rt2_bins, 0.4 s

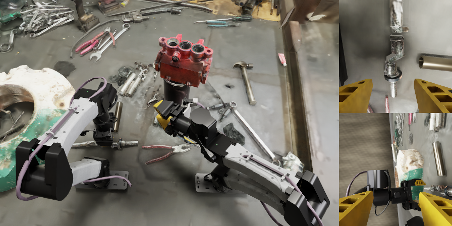R 190 14 231, 55 82 -15, -10 -11 -99, 57. L 154 219 102, -3 9 -100, 99 11 -2, 52. Camera -183 -32 854, 51 1 -86, 3 -100 0

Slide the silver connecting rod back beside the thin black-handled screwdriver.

0 128 128 128 128 128 128 97 129 122 141 111 128 128 113
